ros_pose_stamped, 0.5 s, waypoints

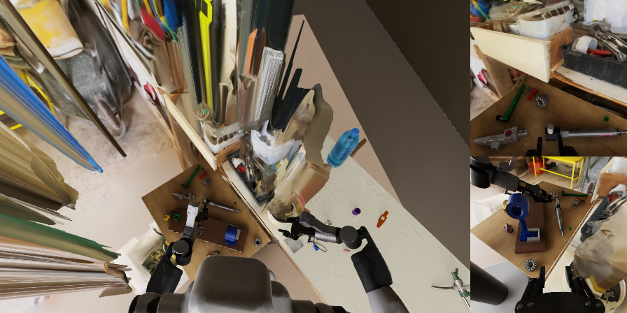R 317 -176 104, 23 81 -54, 95 -30 -3, 32. L 412 172 12, 85 -14 -50, -20 -98 -6, 24. Camera 37 12 1202, 47 2 -88, 5 -100 1
right_pose: {position: {x: 0.3168, y: -0.1758, z: 0.1042}, orientation: {x: -0.710, y: -0.514, z: -0.380, w: 0.297}}
right_gripper: {position: 0.0324}
left_pose: {position: {x: 0.4116, y: 0.1717, z: 0.0117}, orientation: {x: 0.860, y: -0.100, z: 0.500, w: 0.025}}
left_gripper: {position: 0.0237}

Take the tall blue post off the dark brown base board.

right_pose: {position: {x: 0.3132, y: -0.1486, z: 0.0905}, orientation: {x: -0.681, y: -0.548, z: -0.368, w: 0.316}}
right_gripper: {position: 0.0314}
left_pose: {position: {x: 0.4116, y: 0.1717, z: 0.0118}, orientation: {x: 0.860, y: -0.100, z: 0.500, w: 0.025}}
left_gripper: {position: 0.0229}
